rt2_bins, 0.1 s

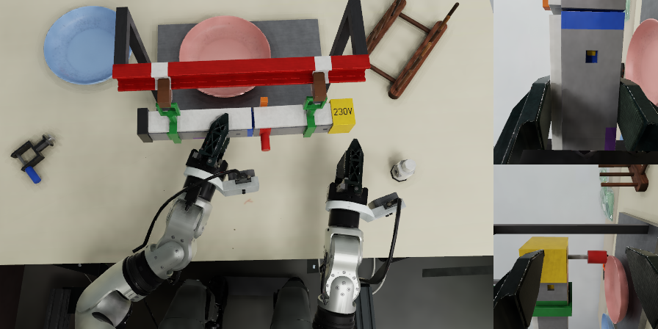R 366 -191 139, 99 -14 2, 2 -1 -100, 62. L 394 21 178, 95 -32 3, 3 0 -100, 41. Camera 136 -21 830, 28 1 -96, 2 -100 0

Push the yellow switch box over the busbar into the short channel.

0 128 128 128 128 128 128 78 130 128 128 128 128 128 255
